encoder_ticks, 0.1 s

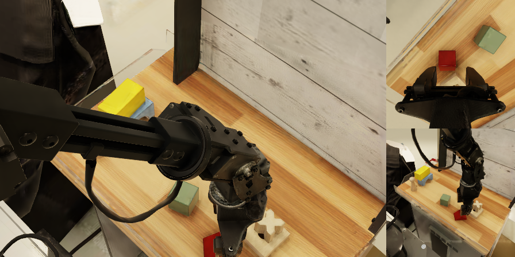R joints -12 3 45 3 41 30, 230 -47 50, 1 0 -100, 70 72 1, 46. Camera 36 -185 591, 41 39 -83, 69 -72 0
1907,2087,2556,2079,2518,2385,46

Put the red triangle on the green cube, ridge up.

1907,2111,2569,2082,2484,2380,46
